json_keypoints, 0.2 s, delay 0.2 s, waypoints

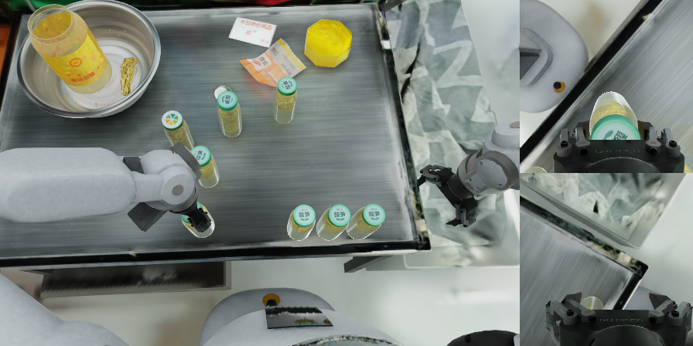R 303 -341 210, 0 0 -100, -87 -49 0, 93. L 309 185 141, 1 -1 -100, 75 67 0, 62. Camera 96 43 1015, 34 -1 -94, -4 -100 0
{"right": {"points": [302.3, -341.2, 330.1, 351.9, -313.4, 210.2, 253.3, -369.1, 209.9]}, "left": {"points": [308.3, 186.6, 261.0, 339.8, 212.6, 141.0, 278.7, 158.0, 141.1]}}

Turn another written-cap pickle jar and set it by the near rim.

{"right": {"points": [302.8, -340.5, 330.1, 352.7, -313.4, 210.0, 253.2, -369.3, 210.3]}, "left": {"points": [295.3, 164.5, 234.5, 313.7, 174.3, 114.5, 277.9, 153.8, 114.5]}}
